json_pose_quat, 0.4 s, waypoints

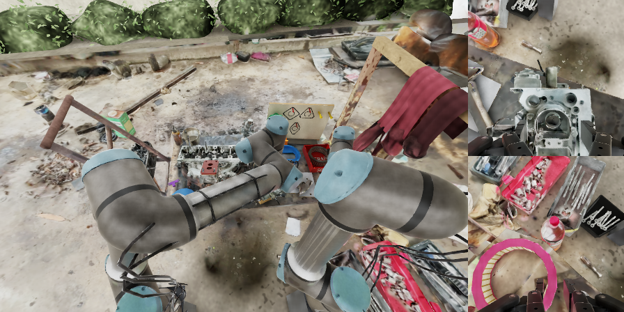R 421 -487 73, -20 -16 -97, -64 77 0, 27. L 442 -149 168, 0 1 -100, -34 94 1, 66. Camera -43 26 924, 63 -4 -77, -8 -100 -2
{"right": {"position": [0.421, -0.487, 0.073], "rotation": [0.122, 0.338, -0.932, 0.043], "gripper": 0.027}, "left": {"position": [0.442, -0.149, 0.168], "rotation": [0.001, 0.174, -0.985, -0.004], "gripper": 0.066}}

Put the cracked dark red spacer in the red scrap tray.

{"right": {"position": [0.422, -0.487, 0.073]}, "left": {"position": [0.442, -0.150, 0.186], "rotation": [0.000, 0.174, -0.985, -0.002]}}
